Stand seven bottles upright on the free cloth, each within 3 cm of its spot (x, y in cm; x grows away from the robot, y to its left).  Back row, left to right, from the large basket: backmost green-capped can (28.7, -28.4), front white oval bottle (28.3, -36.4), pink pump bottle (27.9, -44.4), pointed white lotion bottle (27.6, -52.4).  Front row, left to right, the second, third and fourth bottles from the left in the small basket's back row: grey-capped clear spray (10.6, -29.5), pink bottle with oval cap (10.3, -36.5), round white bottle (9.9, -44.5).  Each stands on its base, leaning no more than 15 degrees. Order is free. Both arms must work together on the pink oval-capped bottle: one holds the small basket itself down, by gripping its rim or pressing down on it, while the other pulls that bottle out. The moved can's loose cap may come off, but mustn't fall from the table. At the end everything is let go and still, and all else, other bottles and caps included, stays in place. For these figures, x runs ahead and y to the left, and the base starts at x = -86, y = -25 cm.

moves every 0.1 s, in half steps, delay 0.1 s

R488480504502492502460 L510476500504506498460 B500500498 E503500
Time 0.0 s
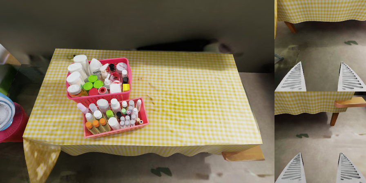C562 R576710201506585552600499490119e562609081 L455717203500587549600501497119e445609084 E500533

R476460511504482502460 L520452501508514496460
R461432515506470504460 L532420497512522494460
R453414520506462506467 L538400495516528493460
R447400524508456506475 L544384492520534493460
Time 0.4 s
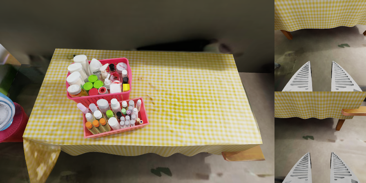C562 R570699204496583555600502505057e569609079 L461704205510583554599498485056e439607080 E500533

R445394528510454506494 L548376492520536491460
R445388532510452506500 L550372494520536491473
R445388530510452506500 L548370496522536491492
R447388532512452506500 L550370496522536491500
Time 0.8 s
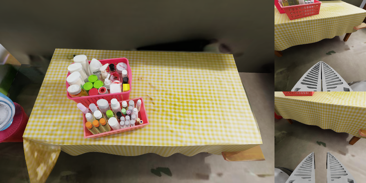C562 R558678208472579555592506538040e586608082 L472679206530574561592495461000e427601073 E500533

R445388534512452506500 L550372496522536491500
R445384538512452506500 L550376498522536493500
R445380540512452506500 L548382498520534493500
R445380540514454505500 L538406499516526493500
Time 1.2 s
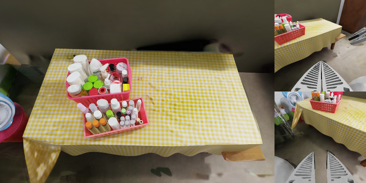C562 R547660211453574548577508564040e601604093 L482656207547563561581496442000e416594072 E500533

R446380542514454505500 L528428499512520496500
R449386540512456506500 L518454499508512498500
R456390542514460505500 L510470502506508498500
R467414535512470506500 L506486502
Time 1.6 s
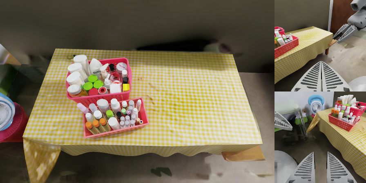C562 R535637216434568532549505587040e609595112 L489641207558556558571499430000e411591073 E500533

R475436525508480504500 L502494502
R483458515504488502500e515470537
R488470510504490502500e519472525
R502482512
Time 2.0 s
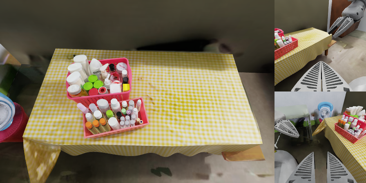C562 R530627218429565526536503593040e611590122 L489640207559556558570499429000e411591074 E500533

R500490508
R498496500
R498496498
R496496498
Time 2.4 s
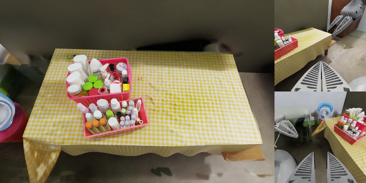C562 R531625220429565526535502594040e612588124 L489640207559555558570499429000e411591074 E500533

R496496498
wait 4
B505502501
B509503502
B514505502
B518506502
B519507503
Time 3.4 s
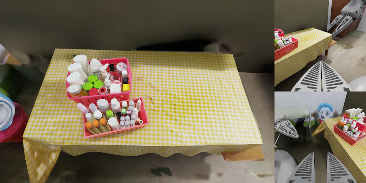C562 R530625222428565525535502594040e612588126 L489640209559555558570499429000e411591075 E500533

B520508503
B520508503
B520508503
B520508503
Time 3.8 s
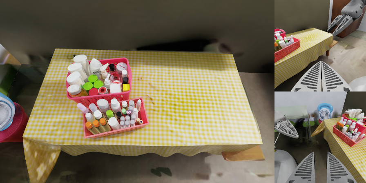C562 R528625226428565525534502594040e610588131 L487640213559555559571499429000e410591079 E500533

B520508503
B520508503
B520508503
B521508503
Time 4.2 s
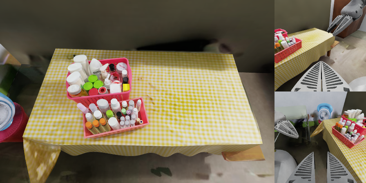C562 R526625231428565525534502594040e609588136 L485640217559555559571499430000e408591083 E500533

B521508503
B521508503
B520508503
B520508503
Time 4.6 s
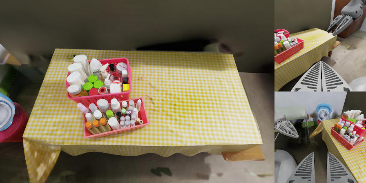C562 R523625236428565524533502594040e607588141 L483640222558555559572499430000e407591087 E500533

B520508503
B520508503
B520508503
B520508503
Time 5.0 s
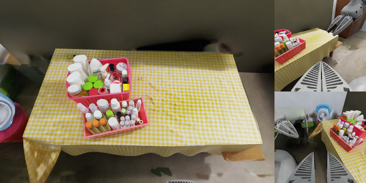C562 R521625240428565524532502595040e605588146 L480640226558555560572499431000e405591091 E500533

B520508504
B520508504
B520508503
B520508503
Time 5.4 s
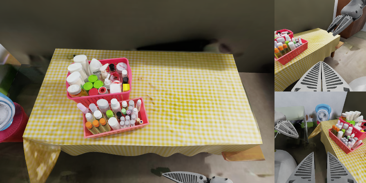C562 R519625245427565523532502595040e604588151 L478640231558555560572499431000e404591095 E500533

B520508503
B521508503
B521508503
B521508503
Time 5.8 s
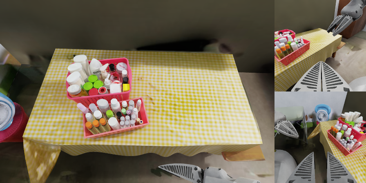C562 R516625250427565523531502595040e602588157 L476640235557555560573499431000e403591099 E500533

B520508503
B520508503
B520508503
B520508503
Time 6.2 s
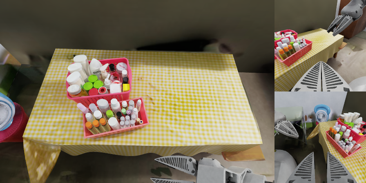C562 R514625254427565522531502595040e600588162 L474640240557555561573499432000e401591103 E500533

B520508503
B520508503
B520508503
B520508503
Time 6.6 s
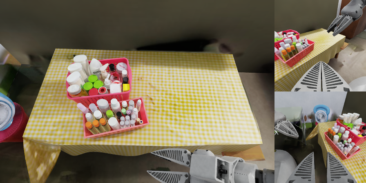C562 R512625259427565522530502595040e598588167 L471640244557555561574499432000e400591107 E500533

B521508503
B521508503
B521508503
B520508503
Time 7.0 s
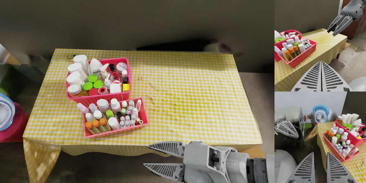C562 R509625264427565521530502596040e596588172 L469640249556555561574499433000e398591111 E500533

B520508504
B520508504
B520508503
B520508503
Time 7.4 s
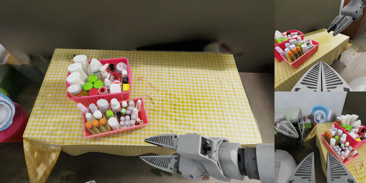C562 R507625268427565521529502596040e594588177 L466640253556555562575499433000e397591115 E500533

B520508503
B520508503
B520508503
B521508503
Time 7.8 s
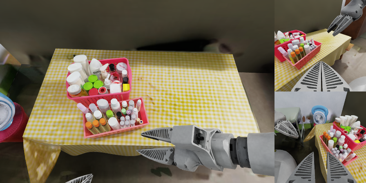C562 R504625272427565521528502596040e593588182 L464640257556555562575499434000e395591118 E500533

B521508503
B521508503
B520508503
B520508503
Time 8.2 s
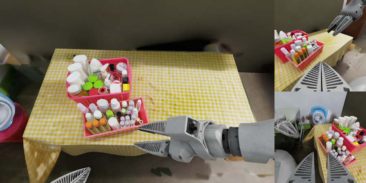C562 R502625277427565520528502596040e591588188 L462640262555555562575499434000e393591123 E500533

B520508503
B520508503
B520508503
B520508503
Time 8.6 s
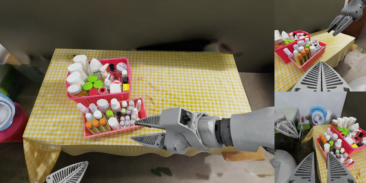C562 R499625282426565520527502596040e589588193 L459640266555555563576499435000e392591127 E500533

B520508504
B521508503
B521508503
B521508503
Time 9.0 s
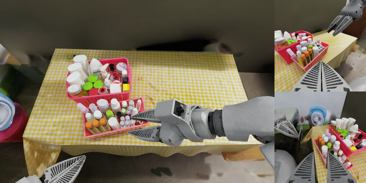C562 R497625286426565519527502596040e587588197 L457640270554555563576499435000e390591130 E500533

B521508503
B520508503
B520508504
B520508503
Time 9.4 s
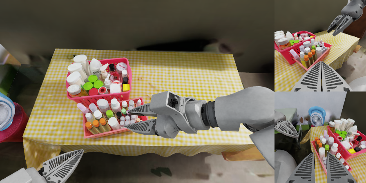C562 R494625291426565519526502597040e585588202 L455640274554555563576499435000e389591134 E500533

B520508503
B520508503
B520508503
B520508503
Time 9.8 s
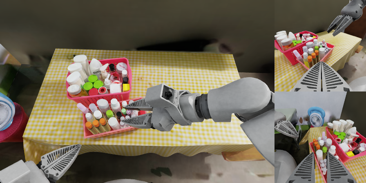C562 R491625296426565518525502597040e582588208 L452640279554555564577499436000e387591138 E500533

B520508503
B521508503
B521508503
B521508503
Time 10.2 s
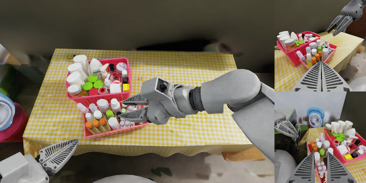C562 R489625300426565518525502597040e580588213 L449640283553555564577499436000e385591142 E500533

B521508504
B520508503
B520508503
B520508503
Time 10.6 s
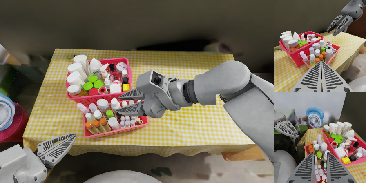C562 R486625305426565517524502597040e578588218 L447640287553555564578499437000e383591146 E500533

B520508503
B516506502
B511504502
B507503501
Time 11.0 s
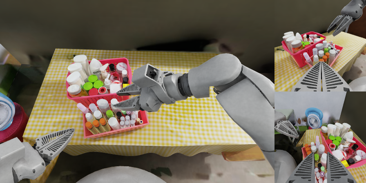C562 R483625309426565517524502597040e576588222 L444640291552555565578499437000e382591150 E500533

hold
hold
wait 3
R491520509
R481538517
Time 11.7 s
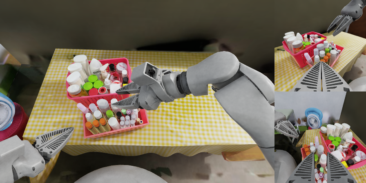C562 R483626310426565517523502597040e575588224 L444640292552555565578499437000e381591151 E500533

R478544524
R478542526
R484540519e489500511
R491536513e495498508
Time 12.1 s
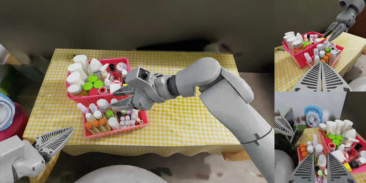C562 R478634313426565516523502597040e571590225 L444640292552555565578499437000e381591151 E500533

R501528510
R502528506
R500520502
R502512500
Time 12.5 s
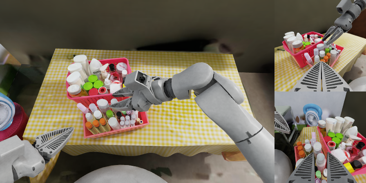C562 R477640314425564517523502597040e570590226 L444640292552555565578499437000e381591151 E500533

R502506502
R504504502
R504504502
R502504502
R502504500
hold
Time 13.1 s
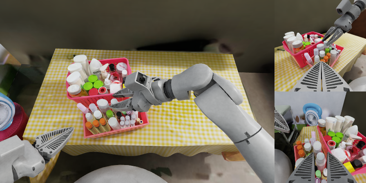C562 R477640314426565517523502597040e570590225 L444640292552555565578499437000e381591151 E500533

hold
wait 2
R500500500500500500495
R500498500500500500495
R500498500500500500491
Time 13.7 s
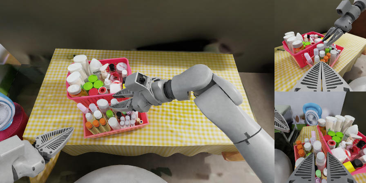C562 R477641314426565517523502597039e570591225 L444640292552555565578499437000e381591151 E500533

R500500500500500500491
R500500500500500500491
R500500500500500500491
R500500500500500500491
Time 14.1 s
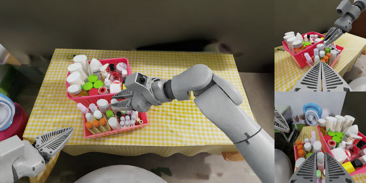C562 R477641314426565517523502597025e570591225 L444640292552555565578499437000e381591151 E500533

R500500500500500500491
R500500500500500500495
R500500500500500500495
R500470500500500500495
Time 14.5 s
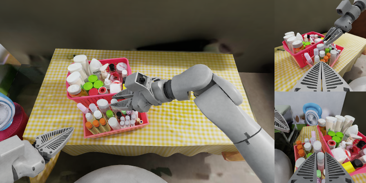C562 R477641314426565517523502597024e570590225 L444640292552555565578499437000e381591151 E500533

R500440500500500500506
R502406502
R500392500
R500384500
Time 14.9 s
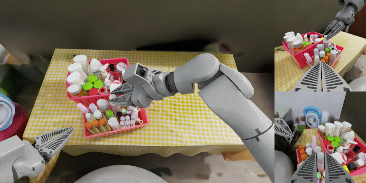C562 R478629314426565517524501597024e572587228 L444640292552555565578499437000e381591151 E500533

R500384500
R538402507500508500500e537454517
R573420512500518500500e555458494
R617464519500528498500
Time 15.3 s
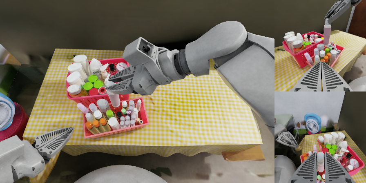C562 R481607315426564520527501596024e577580232 L443640292552555565578499438000e381591151 E500533

R635498515498532498500
R644522508494532498500
R642526505494532500500
R640526507494534500500
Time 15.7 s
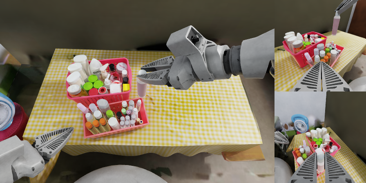C562 R507602321432564537548500588025e588577222 L443640292552555565578499438000e381591150 E500533

R638528505494534500500
R638528505494534500500
R636528505494532502500
R628542506494530502500
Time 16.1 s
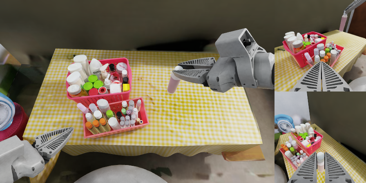C562 R536604326443564552567500574025e594578210 L443640292552555565578499438000e381591150 E500533

R624556510494530502500
R598580508496524500500
R574600506498518500500
R540612501500510502500
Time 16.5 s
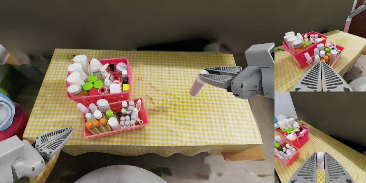C562 R556613328453565560579501561025e594580203 L443640292552555565578499438000e381591150 E500533

R518616499500506502500
R502598496
R500576498
R498548500
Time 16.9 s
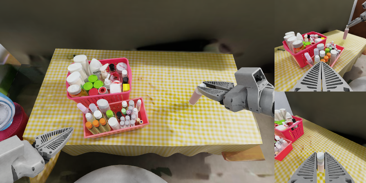C562 R562634329456565562582501557025e589587197 L443640292552555565578499438000e381591150 E500533

R500528500
R500512502
R500504500
hold
